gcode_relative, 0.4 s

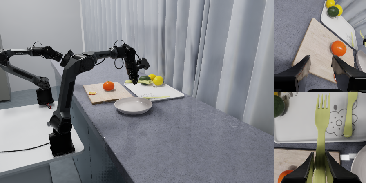R 452 -105 107, 37 37 -85, -14 -89 -44, 17. L 219 222 124, 83 -28 -48, 10 -78 62, 40. Camera -110 -1232 480, 43 84 -33, 89 -46 0

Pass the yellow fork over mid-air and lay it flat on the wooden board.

T1 G91 G1 X-30.9 Y27.3 Z19.3 A11.8 B4.0 C-1.0 S0.0
T2 G91 G1 X12.6 Y-27.3 Z14.2 A-8.9 B7.0 C-2.4 S39.8
